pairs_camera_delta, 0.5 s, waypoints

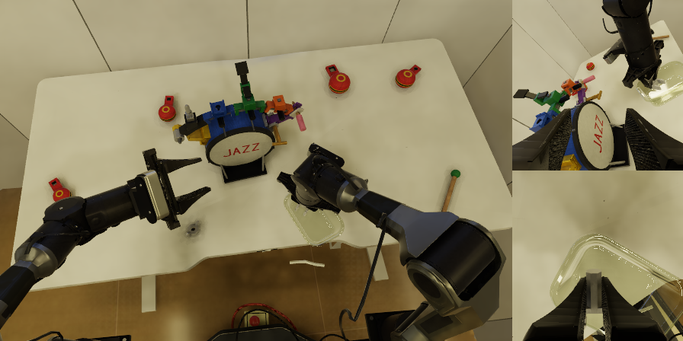R 117 65 851, 7 27 96, 86 47 -20, 13. L -104 10 684, 85 -32 42, 27 95 18, 51. Camera 868, -1 -43 -90

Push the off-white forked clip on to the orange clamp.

R: position x=-38 y=-40 z=-65 rotation rx=+2.7 ry=-8.3 rz=+12.1 grip=-13 | L: position x=+7 y=-15 z=+1 rotation rx=+2.4 ry=+1.9 rz=+3.1 grip=-1
